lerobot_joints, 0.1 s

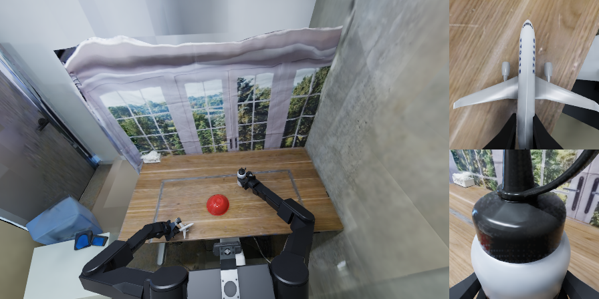R joints -53 32 71 -64 -60 4 -4, 643 -144 165, 81 55 -21, 57 -82 2, 53. L joints 37 -66 -71 91 48 -33 -25, 349 300 53, 21 -47 -86, -91 -42 1, 15. Camera -65 0 1227, 68 -3 -74, -8 -100 -3
{"right_j1.pos": -52.5, "right_j2.pos": 32.0, "right_j3.pos": 71.3, "right_j4.pos": -63.6, "right_j5.pos": -60.1, "right_j6.pos": 4.3, "right_j7.pos": -4.0, "right_grip.pos": 53, "left_j1.pos": 36.9, "left_j2.pos": -65.5, "left_j3.pos": -70.5, "left_j4.pos": 91.2, "left_j5.pos": 47.8, "left_j6.pos": -32.5, "left_j7.pos": -24.8, "left_grip.pos": 15}

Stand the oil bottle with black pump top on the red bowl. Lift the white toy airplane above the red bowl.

{"right_j1.pos": -50.6, "right_j2.pos": 32.0, "right_j3.pos": 71.2, "right_j4.pos": -71.4, "right_j5.pos": -59.9, "right_j6.pos": 0.2, "right_j7.pos": -2.0, "right_grip.pos": 38, "left_j1.pos": 39.9, "left_j2.pos": -64.3, "left_j3.pos": -69.7, "left_j4.pos": 91.9, "left_j5.pos": 49.2, "left_j6.pos": -34.3, "left_j7.pos": -27.0, "left_grip.pos": 0}
